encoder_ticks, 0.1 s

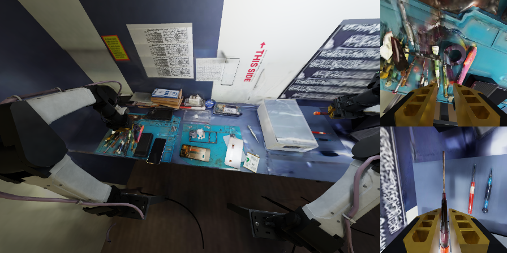R joints -33 140 137 -65 3 60, 466 -624 115, 29 -25 -92, -95 2 -30, 10. L joints 17 109 82 -64 1 0, 333 407 69, -2 -2 -100, 29 -96 1, 24. Camera 76 5 554, 52 10 -85, 10 -99 -5
1669,3639,3604,1312,2086,2725,10,2236,3293,2979,1320,2065,2046,24

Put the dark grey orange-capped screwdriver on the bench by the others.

1658,3663,3586,1322,2092,2717,0,2244,3300,2972,1327,2049,2057,23
